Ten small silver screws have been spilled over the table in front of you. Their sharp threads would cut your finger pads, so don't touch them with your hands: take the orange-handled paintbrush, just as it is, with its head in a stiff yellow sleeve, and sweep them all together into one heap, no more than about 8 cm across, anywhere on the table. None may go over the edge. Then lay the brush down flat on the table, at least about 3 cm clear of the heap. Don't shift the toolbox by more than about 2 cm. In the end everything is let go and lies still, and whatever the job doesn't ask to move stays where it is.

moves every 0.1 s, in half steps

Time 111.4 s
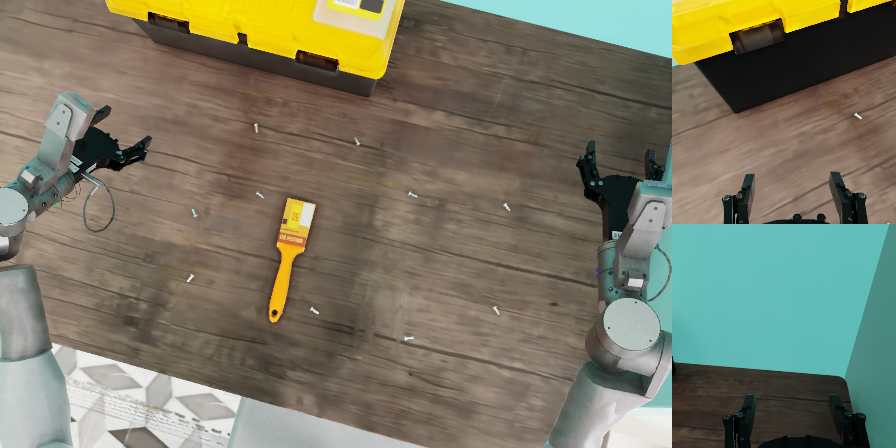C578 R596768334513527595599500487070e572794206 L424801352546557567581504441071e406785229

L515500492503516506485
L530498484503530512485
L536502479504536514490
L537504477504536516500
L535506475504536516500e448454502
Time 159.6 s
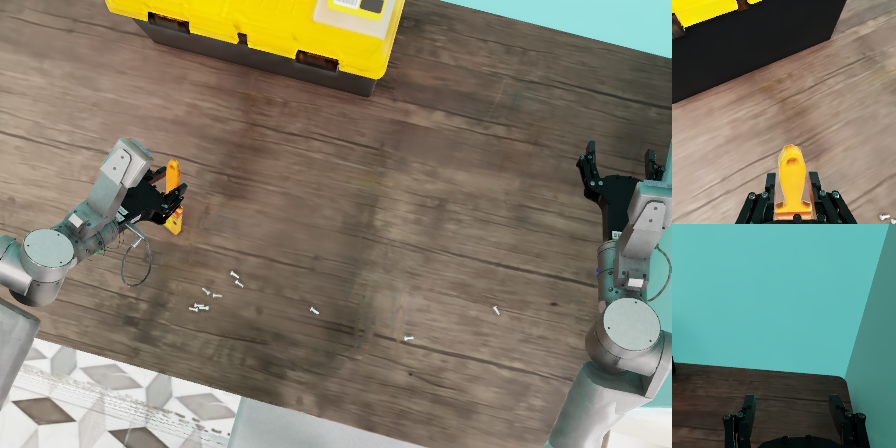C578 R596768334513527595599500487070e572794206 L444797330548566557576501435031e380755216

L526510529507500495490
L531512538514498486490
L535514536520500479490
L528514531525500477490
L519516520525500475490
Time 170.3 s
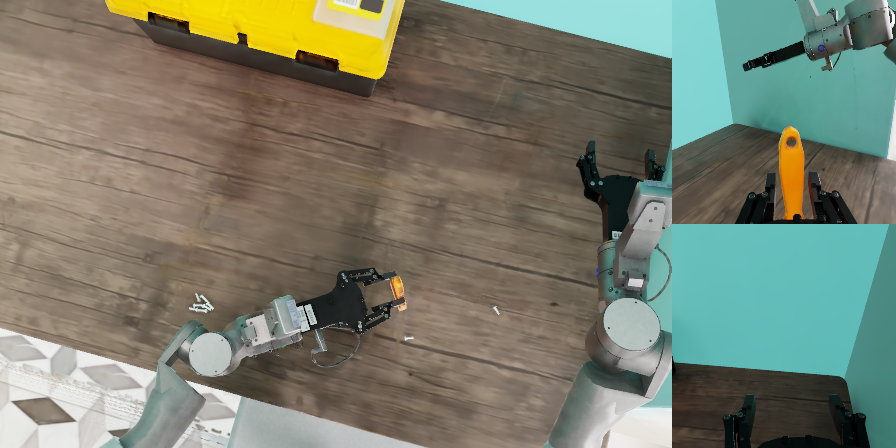C578 R596768334513527595599500487070e572794206 L527789289595493530531502405030e413787204

L576504497500504498490
L550500496
L550502498
L564506496
L578504492498504500490
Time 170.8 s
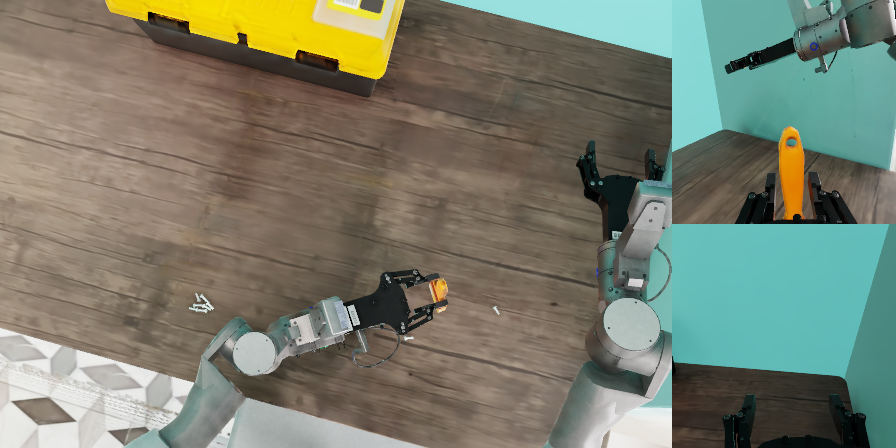C578 R596768334513527595599500487070e572794206 L540789289595492529529503404030e422792207

L552502496
L550502498e541512507
L564508496e551514508
L578504494
L552502496
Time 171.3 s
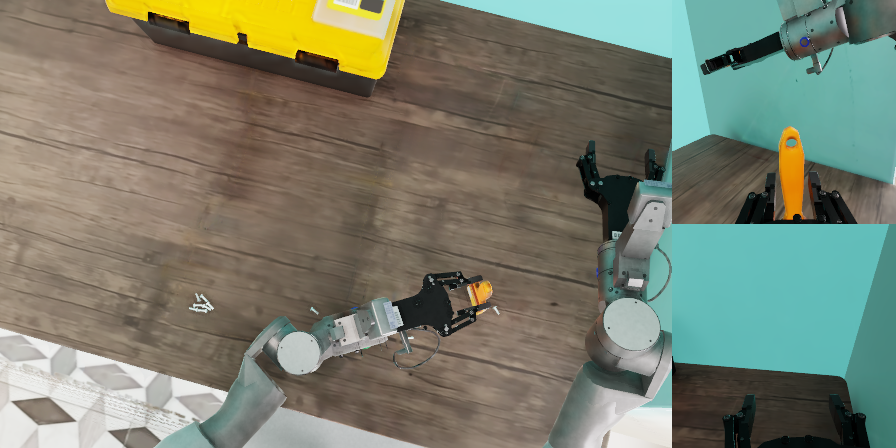C578 R596768334513527595599500487070e572794206 L556790288596493528528502404030e434796211

L546504494
L546508496498498500490
L548506494e517506526
L540506495e508504531
L533508492
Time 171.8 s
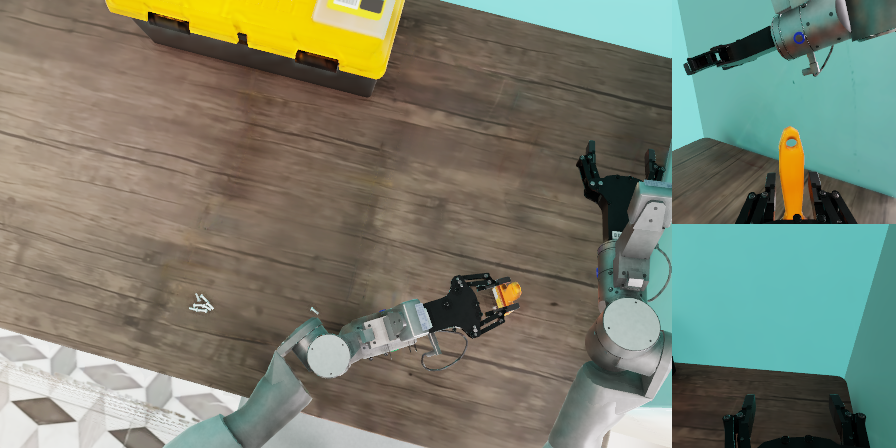C578 R596768334513527595599500487070e572794206 L565792288595493529529501404030e439797216

L527506493
L524502495500498500490
L514502498e495500523
L514502496e490500530
L515506494
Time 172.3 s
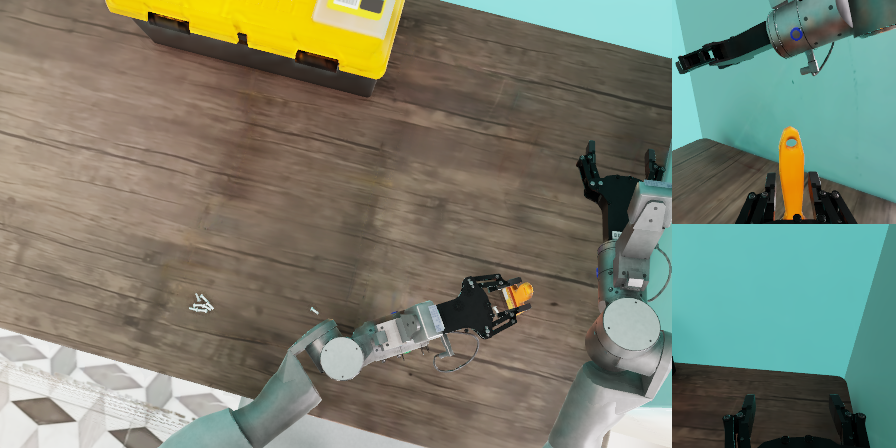C578 R596768334513527595599500487070e572794206 L569792288595493530530501405030e440797220

L517504494
L518502496
L514500496e499500520
L507502495e494500519
L503504496
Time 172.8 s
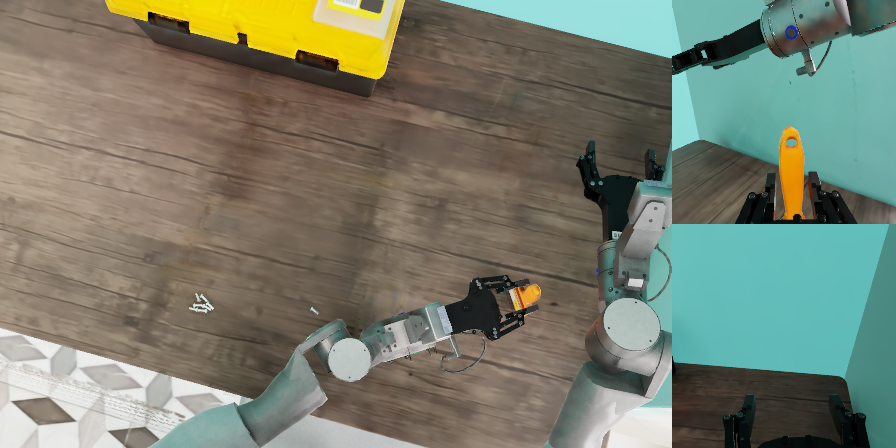C578 R596768334513527595599500487070e572794206 L572792288595492530530501405030e440797223

L503504496
L502502498
L502502498
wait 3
L500504498
L500508496
L500510498
L500514498e492498515
L500514498e490498517
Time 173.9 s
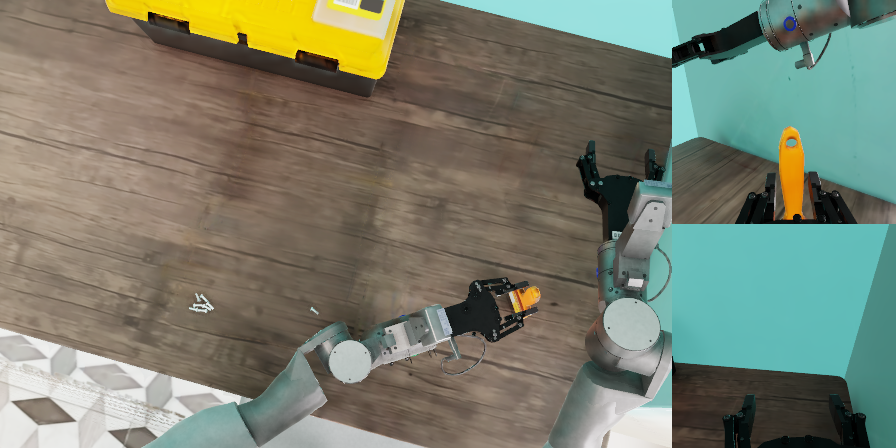C578 R596768334513527595599500487070e572794206 L572794287595492530530501405030e439797224

L502512498
L500514498
L500500500500500500490
hold
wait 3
L494502499
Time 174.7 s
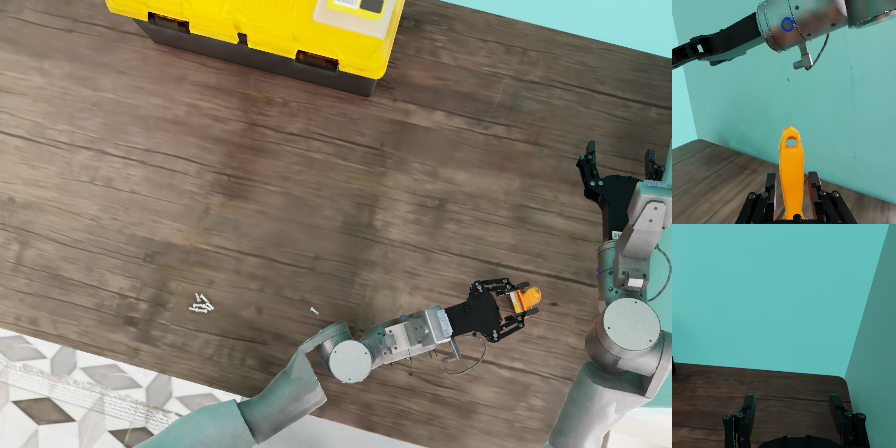C578 R596768334513527595599500487070e572794206 L572794287595492529530502405030e439797225

L488502500
L473502495
L463502491
L448502484498494502490
L437502480498486502490
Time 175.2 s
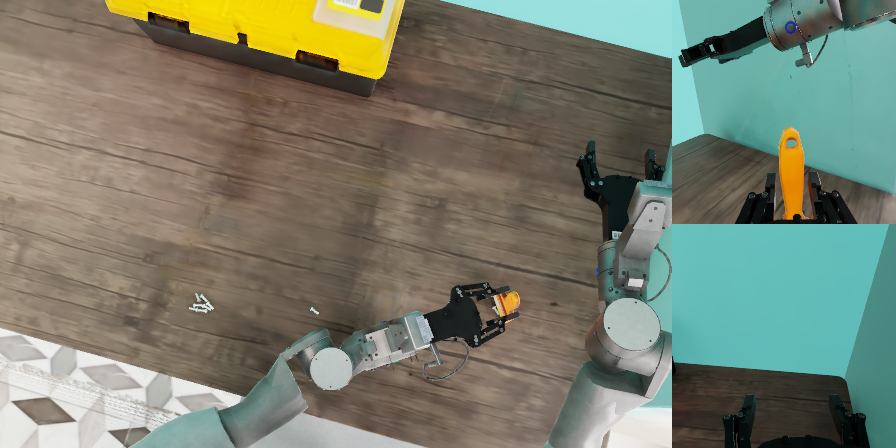C578 R596768334513527595599500487070e572794206 L564794285594493533533502406030e431796221

L432502472500488500490
L430502468
L447502480
L447502482500508500490
L437502478500518500490
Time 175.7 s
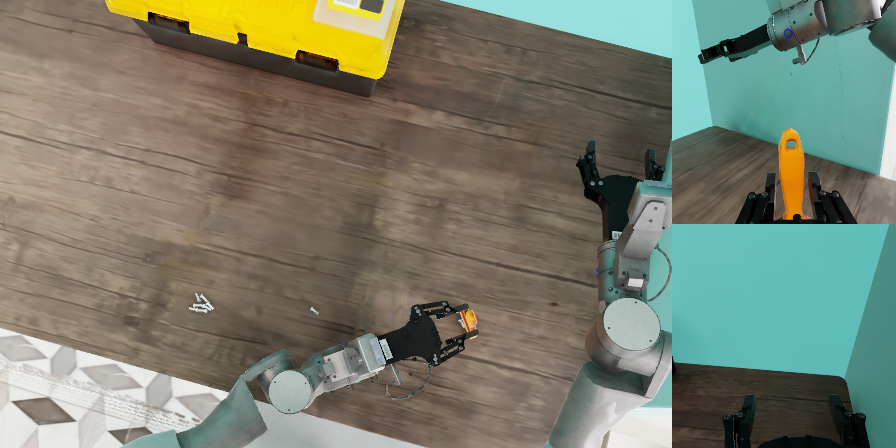C578 R596768334513527595599500487070e572794206 L549794279595492531532501405030e417791215

L446502487500514502490
L448502490502520502490
L444500487500532500490
L442500501502536502490
L448500506504534501490
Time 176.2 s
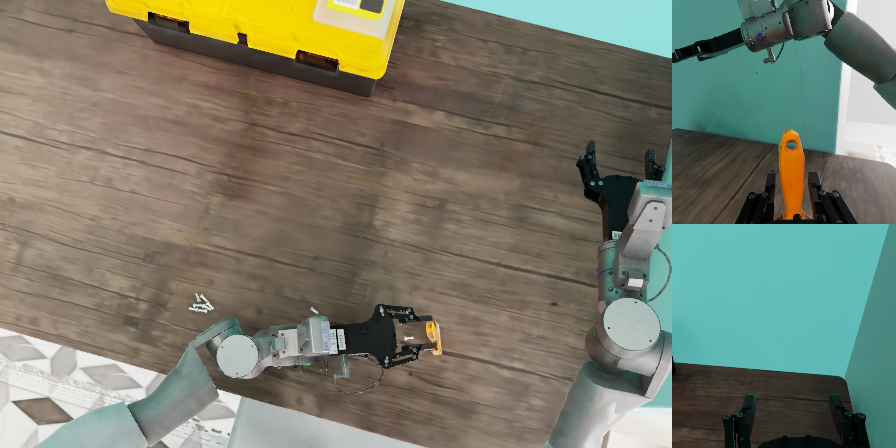C578 R596768334513527595599500487070e572794206 L536794274600492506506499400030e404784223

L445502511504534501490
L437502512504534501490
L430502521504526501490
L427502525504520500490
L446504519502514500490
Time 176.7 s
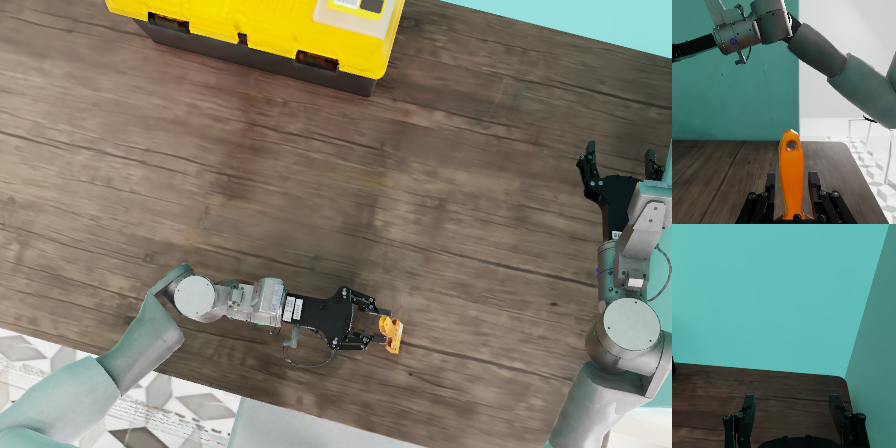C578 R596768334513527595599500487070e572794206 L520795276598491480480501402030e398778234

L446504521502508502490
L436502518502508502490
L446502519
L446502519
L434502518500498500490
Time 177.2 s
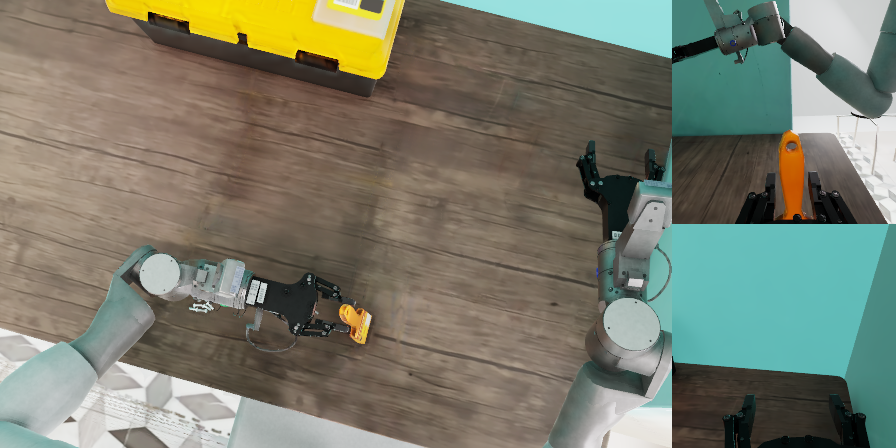C578 R596768334513527595599500487070e572794206 L508794279597492475475501403030e394773236

L446504517
L445504513500492502490
L435502512502488500490
L445504509502490502490
L444504507e474458505
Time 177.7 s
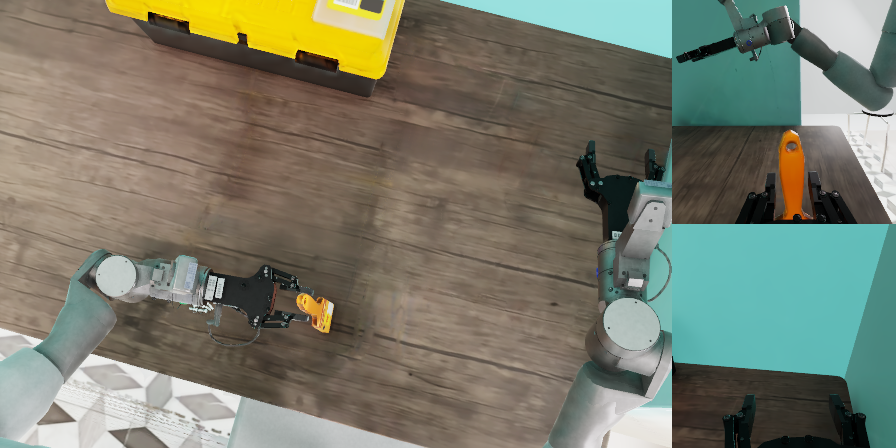C578 R596768334513527595599500487070e572794206 L494795283598492482482501402030e387766233

L433502510e475456513
L444508507
L447506509
L435502510500496500490
L445504513
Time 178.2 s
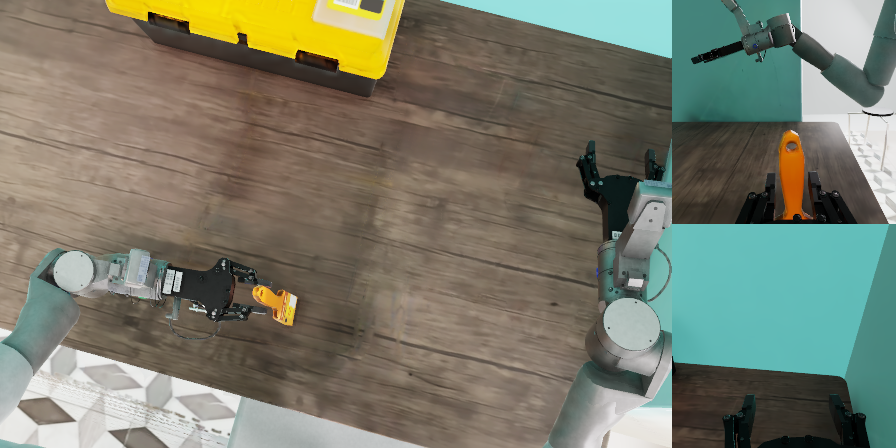C578 R596768334513527595599500487070e572794206 L478795286598492484484501401030e382757234

L444506507500492502490e483460506
L434502506500490500490e478450505
L444510501499492504490
L445508499498490502490
L434504502500484502490
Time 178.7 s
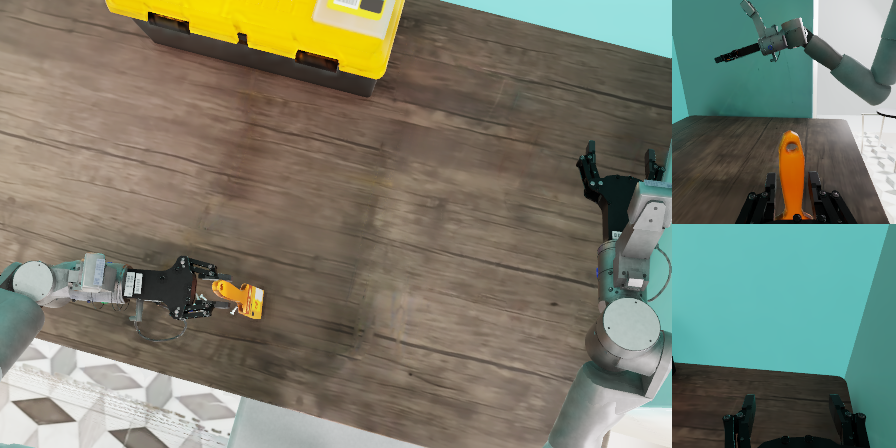C578 R596768334513527595599500487070e572794206 L463794288599491494494502400030e378747234

L450506500500488504490
L457508495498490502490
L451502498500486500490
L455506496500486502490
L467506492498490502490
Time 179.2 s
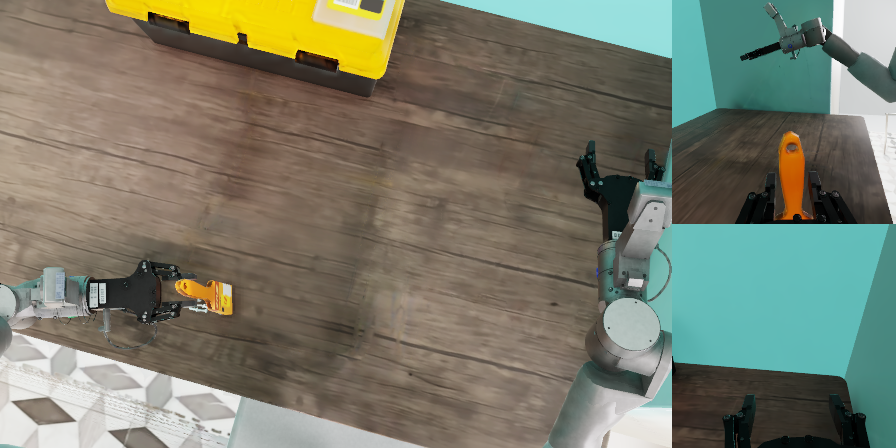C578 R596768334513527595599500487070e572794206 L453794288600491505505502400030e376739234

L487488494
L501472494
L522462499
L538464497
L528478495
